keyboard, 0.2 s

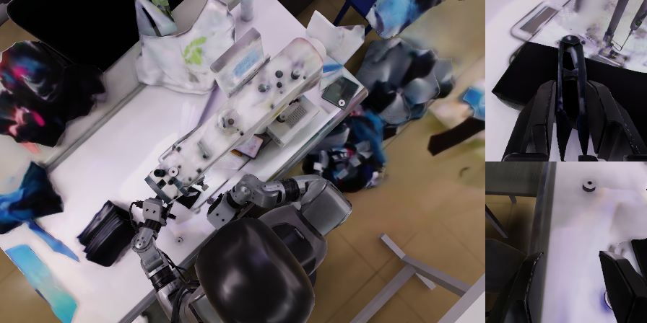R -81 725 -124, -55 60 -58, -72 1 69, 41. L -231 766 -43, 25 51 83, 96 -2 -27, 22. Camera 792, 0 100 7, 100 0 0

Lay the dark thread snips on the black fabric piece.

L> f1 x7
